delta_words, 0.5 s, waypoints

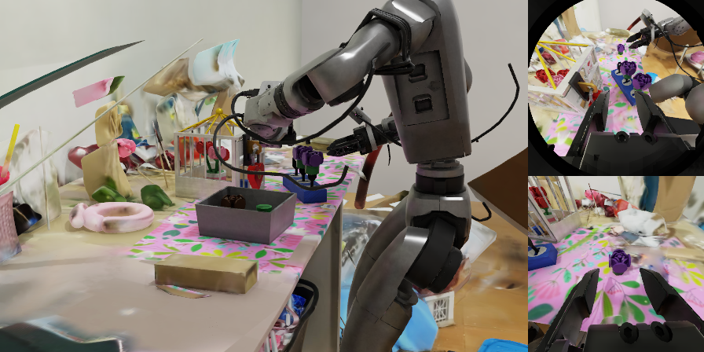R 161 320 1536, -94 33 10, 10 1 99, 56. L 32 236 1224, 22 42 88, 97 0 -25, 36. Camera 368, 0 24 97, 100 0 0

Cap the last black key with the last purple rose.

R left 37 down 19 away 6 tipaway 1 tipright 1 open 1 L right 0 tipaway 0 close 1
